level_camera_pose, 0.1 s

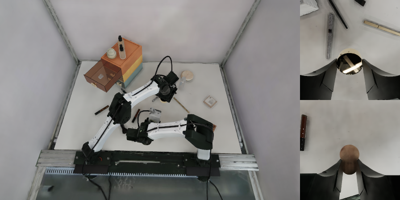R 29 916 360, 24 64 73, 95 -2 -30, 25. L 106 916 569, 23 90 37, 84 1 -55, 55. Camera 989, 1 86 52, 100 -1 0
R507729340524564573595498470025 L526729392523590537584501445055

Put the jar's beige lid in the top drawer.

R507727340523565572595500470021 L527727393525589538584500445015
